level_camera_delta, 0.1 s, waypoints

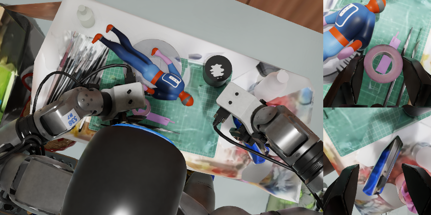R 164 825 110, -20 97 16, 61 0 79, 49. L -45 863 148, 66 74 8, 13 -1 -99, 42. Camera 942, 0 99 17, 100 0 0

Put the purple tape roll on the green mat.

R501500500500501500501 L535505480500500501488
